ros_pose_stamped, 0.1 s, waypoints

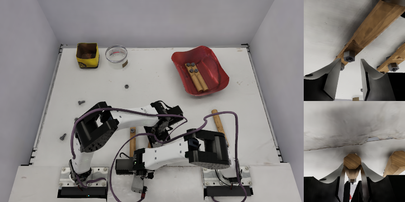R 94 28 21, 28 -6 -96, 21 98 0, 27. L 196 4 42, -1 3 -100, -32 95 3, 38. Camera -164 18 978, 49 0 -87, -1 -100 0
right_pose: {position: {x: 0.0941, y: 0.0283, z: 0.0206}, orientation: {x: 0.107, y: 0.984, z: -0.015, w: 0.144}}
right_gripper: {position: 0.0270}
left_pose: {position: {x: 0.1964, y: 0.0041, z: 0.0424}, orientation: {x: 0.163, y: -0.987, z: -0.014, w: 0.001}}
left_gripper: {position: 0.0375}

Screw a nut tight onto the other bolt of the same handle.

right_pose: {position: {x: 0.0897, y: 0.0277, z: 0.0194}, orientation: {x: 0.108, y: 0.985, z: -0.019, w: 0.130}}
right_gripper: {position: 0.0000}
left_pose: {position: {x: 0.1963, y: 0.0037, z: 0.0581}, orientation: {x: 0.240, y: -0.971, z: -0.007, w: 0.000}}
left_gripper: {position: 0.0385}
